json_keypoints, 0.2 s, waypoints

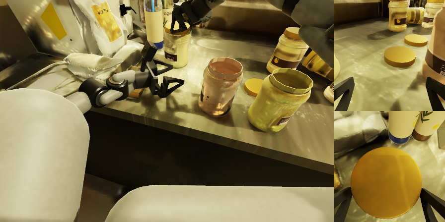R 680 14 155, 49 47 -73, 70 -71 0, 88. L 520 40 64, 36 -93 -10, -93 -37 0, 90. Base. Camera 63 59 377, 68 1 -73, 1 -100 0
{"right": {"points": [621.7, -42.6, 243.3, 642.5, 53.1, 155.3, 718.3, -24.3, 155.7]}, "left": {"points": [476.4, 151.1, 76.2, 468.9, 19.9, 63.9, 571.2, 60.2, 63.5]}, "base": [0.0, 0.0, 0.000]}

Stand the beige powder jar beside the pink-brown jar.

{"right": {"points": [622.3, -39.2, 242.4, 649.5, 49.4, 154.4, 711.5, -12.9, 154.7]}, "left": {"points": [476.4, 151.1, 76.2, 468.9, 20.0, 63.9, 571.1, 60.1, 63.5]}, "base": [-0.1, 0.0, 0.000]}
